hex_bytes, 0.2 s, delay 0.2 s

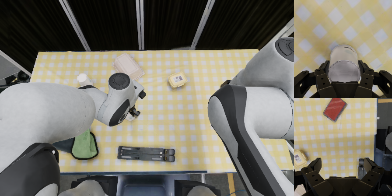R 255 565 177, 1 100 -1, -5 -1 -100, 85. L -92 821 257, 0 100 0, 76 0 -65, 57. Camera 879, 0 93 37, 100 0 0

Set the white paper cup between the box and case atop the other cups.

8008008008008008000038038006E880080080053D
